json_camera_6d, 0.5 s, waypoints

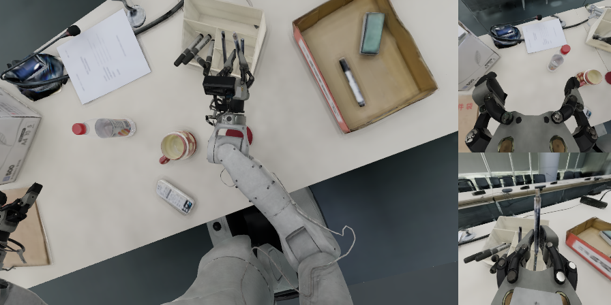R 21 -245 587, 9 -98 -18, 98 12 -17, 10. L -525 80 592, 0 -87 50, 97 -11 -21, 120. Camera 771, -21 12 -97
{"right": {"position": [0.021, -0.245, 0.587], "rotation": [-0.187, 0.162, -0.969, 0.978, 0.118, -0.169], "gripper": 0.010}, "left": {"position": [-0.525, 0.080, 0.592], "rotation": [-0.237, -0.483, -0.843, 0.971, -0.114, -0.208], "gripper": 0.120}}

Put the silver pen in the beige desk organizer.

{"right": {"position": [0.038, -0.238, 0.642], "rotation": [-0.188, 0.153, -0.970, 0.979, 0.114, -0.171], "gripper": 0.000}, "left": {"position": [-0.525, 0.080, 0.592], "rotation": [-0.237, -0.483, -0.843, 0.971, -0.114, -0.208], "gripper": 0.120}}
